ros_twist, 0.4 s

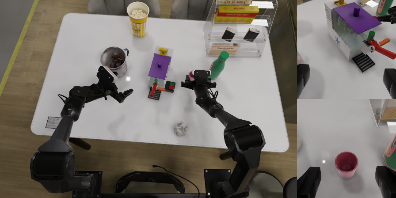R 506 -177 86, 83 3 -56, 3 -100 -1, 65. L 399 167 201, 58 -62 -53, -73 -69 0, 89. Camera 13 40 978, 38 1 -92, 6 -100 1

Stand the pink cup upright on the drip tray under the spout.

right_twist: {linear: {x: 0.044, y: -0.006, z: -0.030}, angular: {x: -0.01, y: -0.06, z: -0.04}}
right_gripper: {position: 0.066}
left_twist: {linear: {x: 0.000, y: 0.000, z: 0.000}, angular: {x: 0.00, y: 0.00, z: 0.00}}
left_gripper: {position: 0.090}
